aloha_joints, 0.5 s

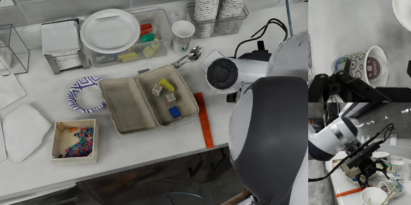R joints -19 1 -23 -144 -98 168 -5, 412 -341 86, 27 -56 -78, -75 38 -54, 88. Camera 86 132 802, 45 -22 -86, -45 -89 0
[-0.332, 0.025, -0.407, -2.506, -1.710, 2.928, -0.090, 1.00]

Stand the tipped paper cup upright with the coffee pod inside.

[-0.337, 0.110, -0.404, -2.426, -1.933, 2.974, 0.070, 0.99]
